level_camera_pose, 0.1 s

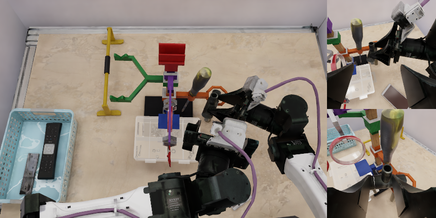R 131 747 341, -87 7 49, 50 4 87, 41. L 114 642 229, 27 18 95, 96 0 -27, 88. Camera 983, -2 92 40, 100 2 0
R533687335413507549550504587041 L529660307527518595596500473088

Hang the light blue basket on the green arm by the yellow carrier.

R540682330413507550550502587042 L529660307526518595596500473089
